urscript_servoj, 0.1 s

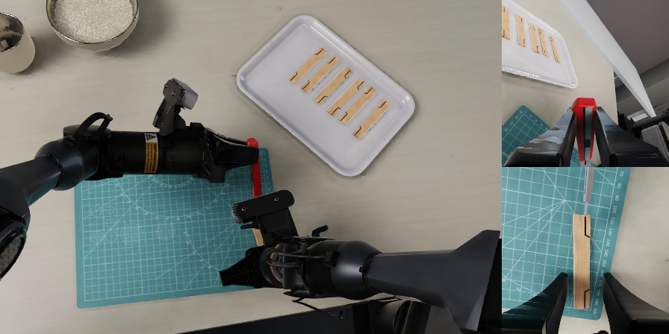R joints 67 89 -22 -22 24 74, 130 -142 16, 24 -1 -97, 8 -100 3, 33. L joints -41 120 -63 68 -62 -85, 272 -120 98, -5 -97 -24, -65 -15 75, 16. Camera -2 -1 850, 31 -15 -94, -16 -98 10
servoj([1.1726, 1.5457, -0.3901, -0.3812, 0.4146, 1.2973]) # right
rq_move(169) # right
servoj([-0.7238, 2.0896, -1.1048, 1.1952, -1.0835, -1.4799]) # left
rq_move(212) # left

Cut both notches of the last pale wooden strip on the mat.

servoj([1.1834, 1.5383, -0.3711, -0.4145, 0.3872, 1.3355]) # right
rq_move(255) # right
servoj([-0.7485, 2.1128, -1.0857, 1.1671, -1.1079, -1.4540]) # left
rq_move(255) # left
